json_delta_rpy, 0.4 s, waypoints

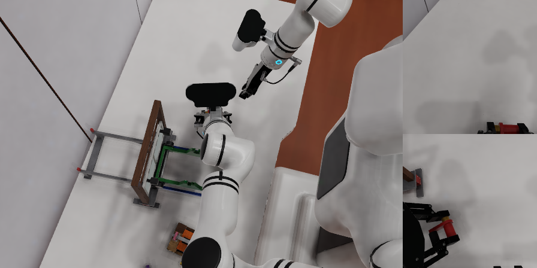R 255 -225 63, 29 17 -94, -6 -98 -19, 18. L 321 -141 54, 21 -55 -81, -94 -34 -1, 33. Camera 227 260 949, 11 -36 -93, -96 -29 0

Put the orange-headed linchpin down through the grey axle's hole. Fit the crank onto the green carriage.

{"right": {"position": {"x": 4.4, "y": 0.1, "z": -2.0}, "rotation": {"roll": -6.3, "pitch": -7.5, "yaw": 7.7}, "grip": 0.29}, "left": {"position": {"x": -0.5, "y": -11.7, "z": -19.0}, "rotation": {"roll": -0.3, "pitch": 0.0, "yaw": -0.2}, "grip": 0.00}}
